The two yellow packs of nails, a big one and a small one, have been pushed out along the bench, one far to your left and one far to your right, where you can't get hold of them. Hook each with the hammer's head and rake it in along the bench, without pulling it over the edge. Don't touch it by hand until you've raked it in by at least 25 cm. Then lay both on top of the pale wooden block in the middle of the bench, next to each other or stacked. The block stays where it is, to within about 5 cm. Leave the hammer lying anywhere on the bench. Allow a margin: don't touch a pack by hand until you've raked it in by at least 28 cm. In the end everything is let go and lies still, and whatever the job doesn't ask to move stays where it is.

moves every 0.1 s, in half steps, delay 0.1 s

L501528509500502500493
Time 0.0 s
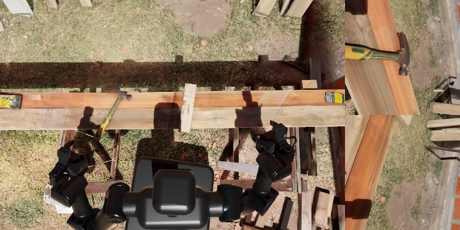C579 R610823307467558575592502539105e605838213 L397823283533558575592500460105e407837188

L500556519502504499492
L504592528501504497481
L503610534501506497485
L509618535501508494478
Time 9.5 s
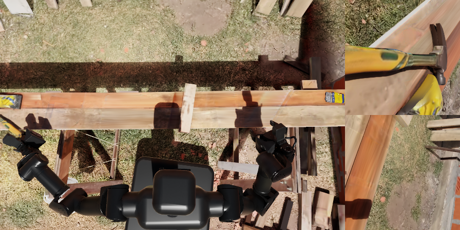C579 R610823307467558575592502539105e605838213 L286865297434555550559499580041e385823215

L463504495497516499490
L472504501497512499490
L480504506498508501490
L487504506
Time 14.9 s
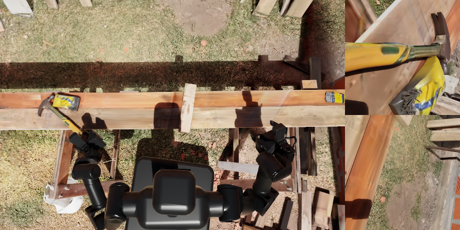C579 R610823307467558575592502539105e605838213 L370866301443557559571498571041e421845190

L441496472499494506490
L442496466499492506490
L451496465499494506490
L455496465498494504490e485480474
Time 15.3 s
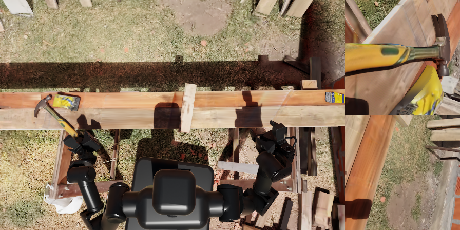C579 R610823307467558575592502539105e605838213 L364866298443557560571498570041e417842186

L466494474498494504515e486486483
L473494484499492506515
L477494491499494506513
L483496492499496506500
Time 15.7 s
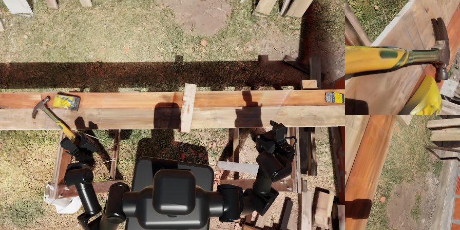C579 R610823307467558575592502539105e605838213 L361866295443557559571498571052e416840184

L483496492498496504500
L485496491499496503500
L488496496
L487482509
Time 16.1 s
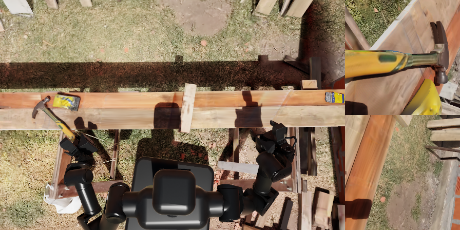C579 R610823307467558575592502539105e605838213 L359866294441556558570499571054e415840184

L483468518
L467456541
L453458552499498498500
L434468567494498494500
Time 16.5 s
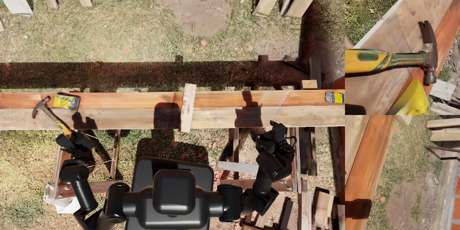C579 R610823307467558575592502539105e605838213 L355860299441557557570500572054e410840191

L420476579493498493500
L417486581492498491494
L422494577491500489494
L434496564493500490494
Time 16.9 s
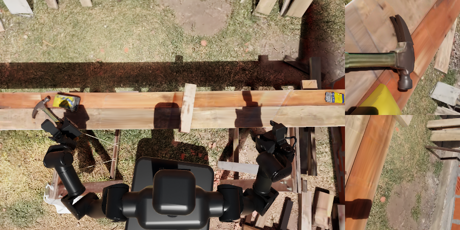C579 R610823307467558575592502539105e605838213 L340856314444563554569501572051e396835210

L447498551495500492500
L474502529497500495500
L489500509
hold
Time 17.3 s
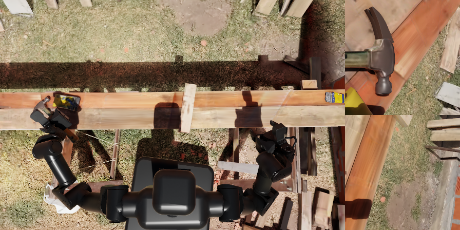C579 R610823307467558575592502539105e605838213 L331855323446567552569500572047e389827221

hold
hold
L492510510
L482518519
L476530525500498500500
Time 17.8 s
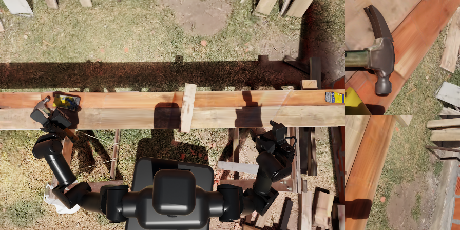C579 R610823307467558575592502539105e605838213 L330857324447567552569500572047e389827222

L473534527500496500500
L478540524
L480536520
L484530515
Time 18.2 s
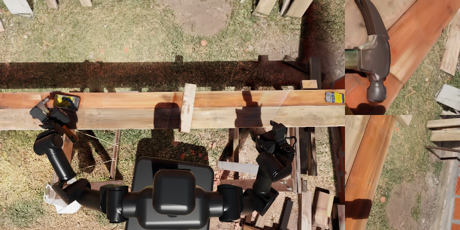C579 R610823307467558575592502539105e605838213 L325864329446567551568499573047e389825227

L486524512
L492512505498500501460
L498504501498500501460
L498498501500500500465
